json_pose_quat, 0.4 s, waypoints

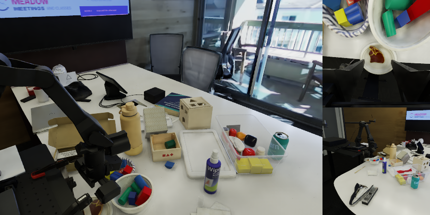R 268 -30 92, -6 9 -99, 3 -100 -9, 66. Camera 126 -509 638, 59 66 -46, 74 -67 -1
{"arm": {"position": [0.268, -0.030, 0.092], "rotation": [0.044, -0.998, -0.018, 0.028], "gripper": 0.066}}

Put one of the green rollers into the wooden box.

{"arm": {"position": [0.305, -0.039, 0.094], "rotation": [0.066, -0.977, 0.202, 0.017], "gripper": 0.067}}
